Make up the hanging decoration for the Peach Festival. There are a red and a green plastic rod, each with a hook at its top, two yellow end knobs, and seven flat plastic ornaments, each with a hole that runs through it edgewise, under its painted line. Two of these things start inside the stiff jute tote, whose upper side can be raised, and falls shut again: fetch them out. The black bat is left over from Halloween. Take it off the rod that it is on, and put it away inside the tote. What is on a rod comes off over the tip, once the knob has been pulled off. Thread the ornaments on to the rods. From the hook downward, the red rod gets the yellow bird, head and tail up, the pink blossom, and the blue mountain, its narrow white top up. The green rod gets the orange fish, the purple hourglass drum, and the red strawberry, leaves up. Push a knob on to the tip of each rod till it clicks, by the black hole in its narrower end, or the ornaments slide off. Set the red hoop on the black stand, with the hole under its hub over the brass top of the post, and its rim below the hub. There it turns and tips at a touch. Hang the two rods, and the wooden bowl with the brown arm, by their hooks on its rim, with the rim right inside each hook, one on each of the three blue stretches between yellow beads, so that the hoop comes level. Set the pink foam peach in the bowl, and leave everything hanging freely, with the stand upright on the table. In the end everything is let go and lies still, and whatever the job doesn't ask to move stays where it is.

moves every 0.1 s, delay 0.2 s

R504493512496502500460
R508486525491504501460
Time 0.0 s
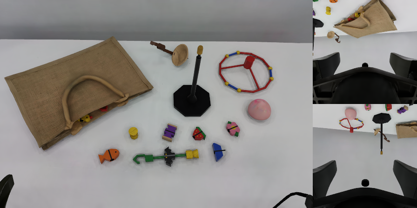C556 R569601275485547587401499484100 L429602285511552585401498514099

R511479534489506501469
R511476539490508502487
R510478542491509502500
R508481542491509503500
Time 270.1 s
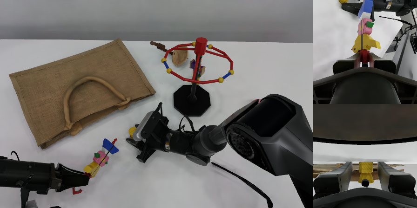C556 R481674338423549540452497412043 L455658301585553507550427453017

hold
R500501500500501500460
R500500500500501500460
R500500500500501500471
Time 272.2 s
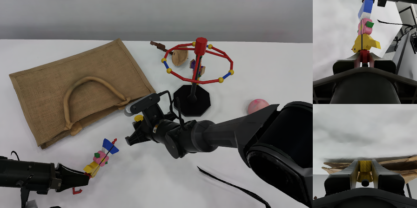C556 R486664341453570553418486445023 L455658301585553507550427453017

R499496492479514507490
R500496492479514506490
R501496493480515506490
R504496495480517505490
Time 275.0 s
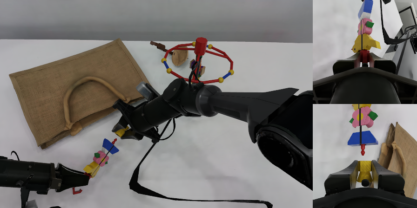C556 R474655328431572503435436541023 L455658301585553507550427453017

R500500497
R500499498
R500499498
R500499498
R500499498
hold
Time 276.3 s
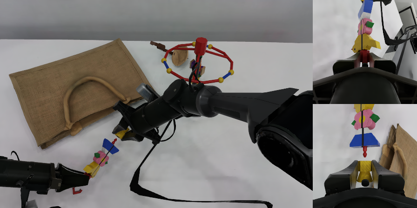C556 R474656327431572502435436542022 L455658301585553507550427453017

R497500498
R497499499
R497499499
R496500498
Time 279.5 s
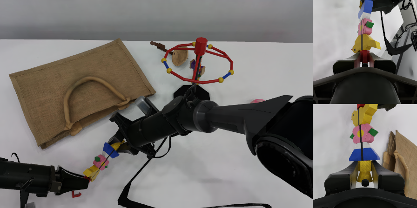C556 R471657320427569504441434547022 L455659299584554505550427453017

R488508453494489501490 L501496505
R500500500500500500490 L501496506
R500500500 L501496506501498498490
R498501496 L501496506501498498490
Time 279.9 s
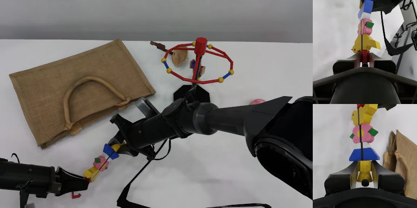C556 R471658319427569505441434547022 L455659298584555505550427453017

R498502494 L501497505
R498503493 L501498504
R498504492 L500498503
R498504491 L500499502
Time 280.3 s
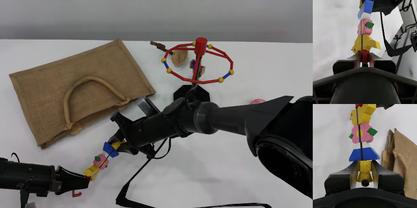C556 R471657321427568506442434548022 L455659299584554506550427454017

R499504491 L500499502
R499504491
R499502495500497499490
R499499498500497498490
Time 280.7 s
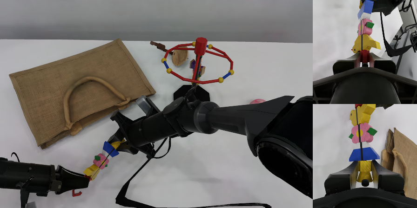C556 R471657321427568507443434548022 L455659299584553506550427454017

R499499498500498498522
R499500497499498499522
R499500497499499500518
L499502497
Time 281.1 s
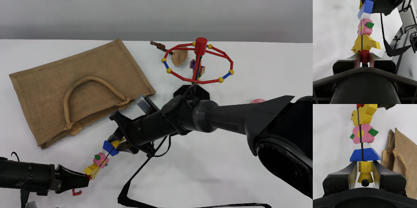C556 R471657321428570505440435546033 L455658300585553507550427454017

R499499501 L499502496
L500502496
L500502496
R510489501501499500500 L499502496
R521479501502499499500 L499502497
R528472502 L499502498
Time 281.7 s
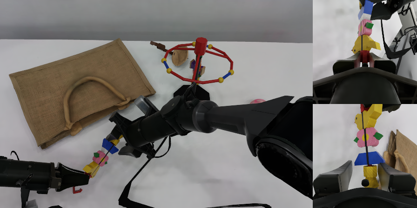C556 R471657320429570504440435547043 L456658301585552508550426454017

R534468505509500495500 L499502498
R537467510515500492500 L499502498
R529474515514502493500 L500502497
R531475518516503493500 L500502497
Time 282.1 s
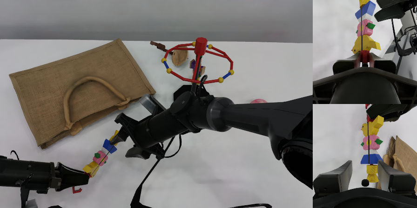C556 R477650315431572501435436541043 L455658301585552508550427453017

R537475517517503493500 L500502497
R537475516517503493500 L500501498
R539474517519503493500 L504494495502506499490
R542473517520503494500 L508488492504512498490
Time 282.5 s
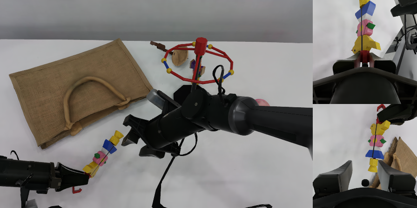C556 R486643313437577506427438528043 L455658301584553508550427453017

R540474517519504495500 L509485491506514498490
R542474517520504495500 L510482489506517497490
R543474517521503494500 L510480487506518497490
R539476518519503495500 L509482487505517498490
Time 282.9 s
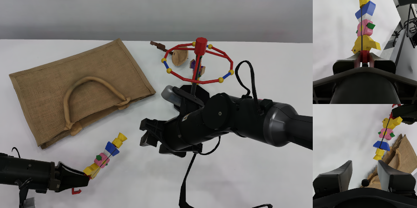C556 R496637311443581514421441516043 L456656300585553503547429447017

R540476519521503495500 L507484485505518499490
R542475519522503495500 L504485483505520500490
R535477519520503497500 L503488485504517501490
R536475520522503497500 L500490483503518503490
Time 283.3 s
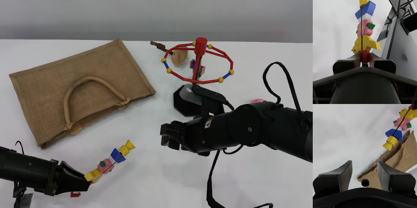C556 R510632310451583526414449502043 L459651295584553490534433434017

R538474520524502497500 L497492482503519505490
R530477519520503499500 L497493486502516504490
R529476517522501499500 L493495486503517505490
R531473515524499498500 L490497486503518507490
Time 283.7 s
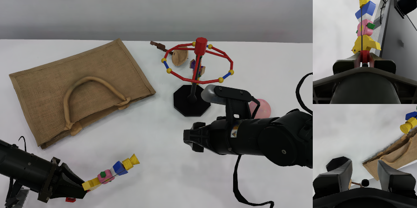C556 R522628311457581539410457491043 L458648290578558476524437426017

R534472513527496497500 L485499487505520511490
R533472512528494496500 L481501488505521513490
R530474514528494495500 L478503492506521514490
R528474517528494494500 L475504496507520515490
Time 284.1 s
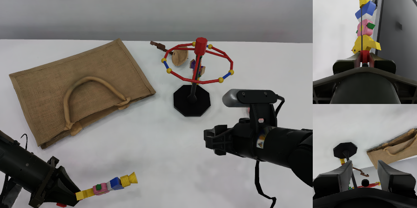C556 R531625312460576551408465481043 L455648287569565467516442420017

R527474528528497493500 L473504502508519516490
R528473537528498492500 L471505506510518517490
R520476532522501496500 L470505511511517517490
R512480522515502500500 L470504514512517516490
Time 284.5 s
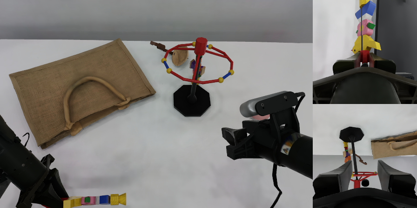C556 R540621313462568563409482463043 L447649284549576459506450414017

R507485514509502503500 L471503518513517515490
R506487512506503504500 L471501521514518515490
R505487511506503505500 L472500525515518514490
R504489509505502504500 L473498527515519514490
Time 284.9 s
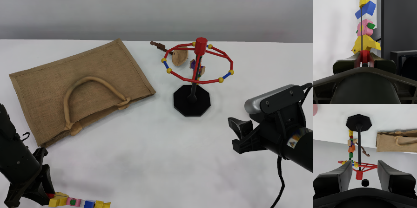C556 R544618319464561571409494459043 L437650288525589462495462408017

R502492506503501503500 L474496529515519513490
R502496503 L475494531515519513490
R501498501 L478493532515518512490
L482493531514516510490
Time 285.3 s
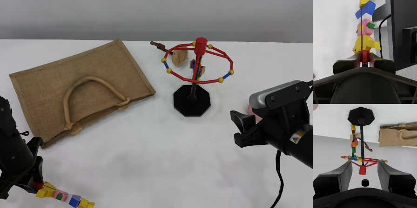C556 R545616321465557574408493462043 L429649295505596473481474405017

L486493528512514508490
L492495520508509505490
L494494518507508504490
L495494517507508504490
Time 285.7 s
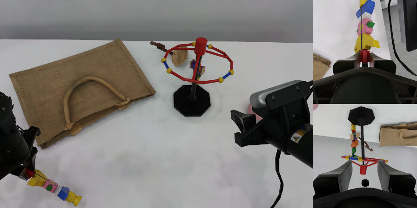C556 R545616321465557574408493462043 L424648301493598483469482407017

L496494518508508504490
L496494518507508504490
L496494518507507503490
L497494517507507503490
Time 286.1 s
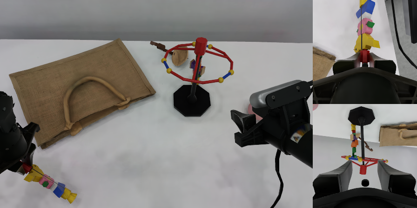C556 R545616321465557574408493462043 L421647305488599489463485408017

L497494517507507503490
L498495515506506502490
L499496513505504501490
L501496511504503501490
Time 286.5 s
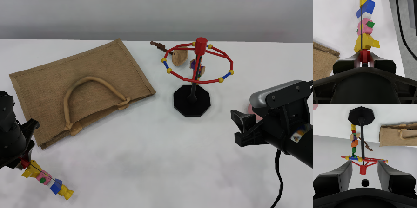C556 R545616321465557574408493462043 L420646307484599493459487410017

L501497510504503501490
L501497509503503500490
L501497509503502500490
L501497508503502500490
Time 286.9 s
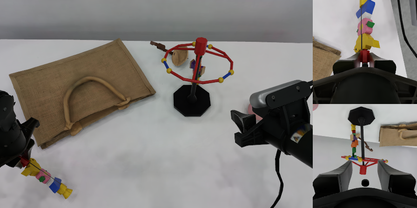C556 R545616321465557574408493462043 L420646308483598494458488410018

L501498505
L501499502
hold
R501499500501500500500 L495495511504506504490
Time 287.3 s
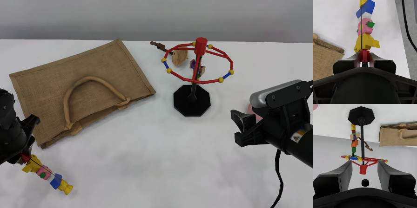C556 R545616321465557574408493462043 L420645310483599497457490410017

R502499501501501501500 L491489522509512508490
R502499501 L488484531512517510490
L489482534513518511490
L491480535513518511490
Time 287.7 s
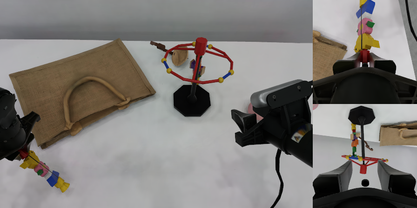C556 R545615321465556575408493462043 L419644312480598501452491413017

L493478535513519512490
L496476535513519511490
L498475535513519511490
L502474534513519511490
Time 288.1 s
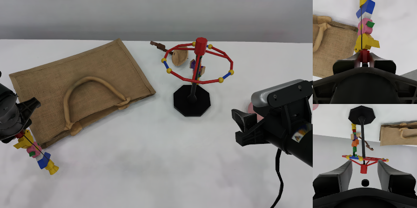C556 R545615321465556575408492463043 L416638323471593521436497423017

L505473534513519510490
R501502499 L511472534514520509490
R501502499 L515471535514520508490
R501502499 L512480524510514505490
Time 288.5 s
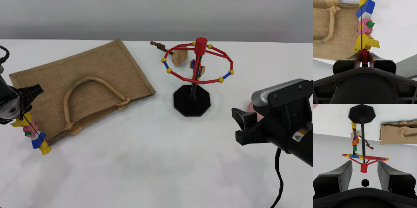C556 R545615322465555576407492463043 L417629336467584543419499441017

L516481522509513502490
L522480522510514501490
L521482520509512500490
L526482520510513499490
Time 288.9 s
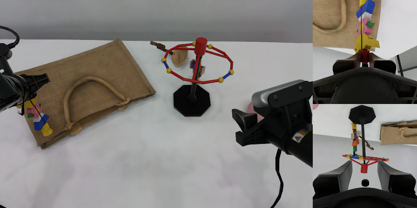C556 R545615321465556575407492463043 L422622344472576558410501456017

L531483520510514497490
L531484519509513496490
L535484519508514494490
L537485518508514493490
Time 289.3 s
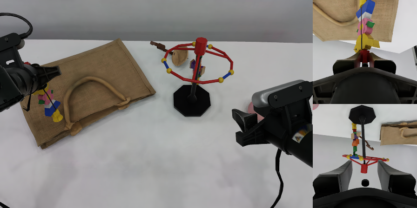C556 R545615321465556575407492463043 L431617350483570569404506471017

L536488516507514493490
L539491514506514492490
L541492514506516493490
L537494512505514494490
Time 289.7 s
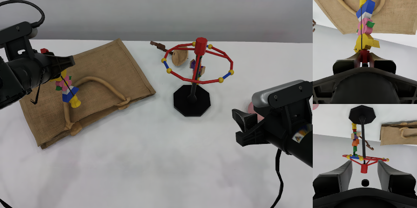C556 R546615321465556575407492463043 L442612355499564577402515486017

L539495512505517496490
L542495512505520498490
L544496512506523500490
L544497510507524501490
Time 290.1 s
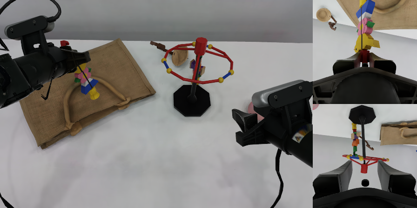C556 R546615321465556575407492463043 L454610358516559579402520505017

L542499509508524501490
L541500509508524502490
L541502509508524502490
L539503508508523501490
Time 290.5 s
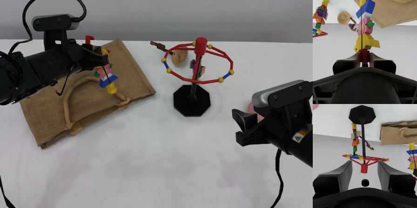C556 R546615321465556575407492463043 L467609360535553577407516532017

L537506507508523500490
L535508506508523499490
L533513502506523498490
L532517498504524498490
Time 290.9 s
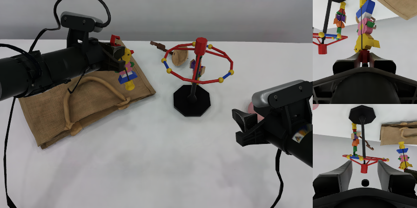C556 R546615321465556575407492463043 L481611362555548569419511557017

L529522492501524497490
L526524488499524497490
L516517491498516498490
L512516490497514498490
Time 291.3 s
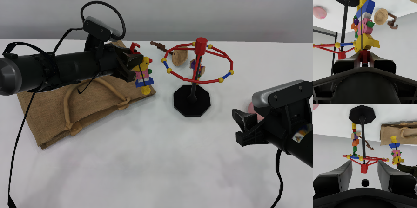C556 R546615321465556575407492463043 L491617360572544553438509578017

L509515491496512497490
L509515491495512497490
L506512493495508497490
L506508497496505497490
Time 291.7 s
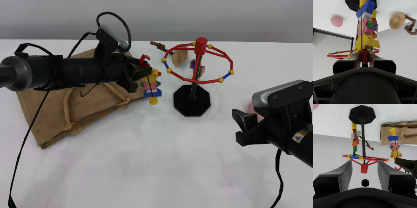C556 R546615321465556575407492463043 L495622356580545540451510587017

L507507501497502497490
L507506503498501498490
L508505502
L509504501498501498490
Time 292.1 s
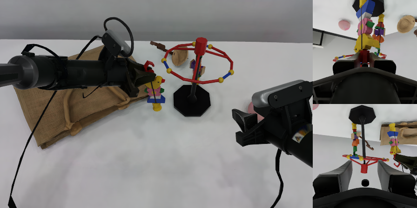C556 R546615321465556575407492463043 L498626354583545531459513590017

L509505501498501498490
L508505502498500498490
L506503501
L504501501
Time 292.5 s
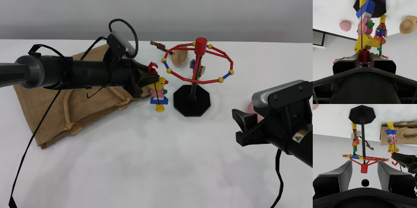C556 R546615321465556575407492463043 L500628354584546529461514591017

L502500502498499498490
L501500503498499498490
L501500502
hold
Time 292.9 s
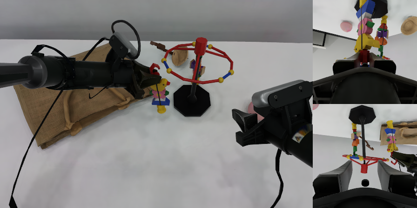C556 R546615321465556575407492463043 L501628354584546529461514591017

hold
hold
hold
hold
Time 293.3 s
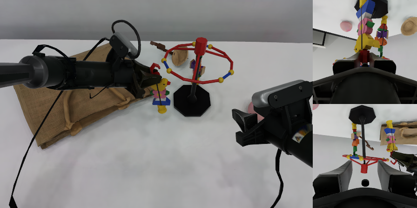C556 R546615321465556575407492463043 L501629354584546529461515591017

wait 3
L501500503
L503500506
L505500506
L508501505
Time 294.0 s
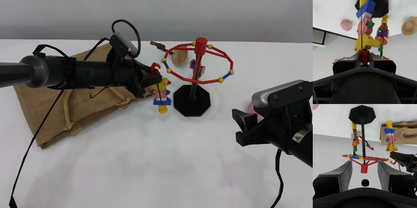C556 R546615321465556575407492463043 L502628355585545529461516591017

L510501503
L510502503
L510503504
L509504505
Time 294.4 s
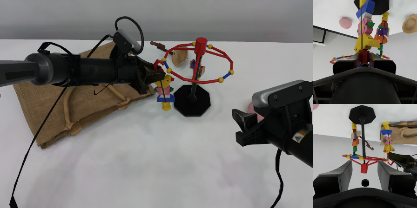C556 R546615321465556575407492463043 L504628357585544528461517591017

L508506505
L507507504
L505510503502500502490
L503511503503501503490
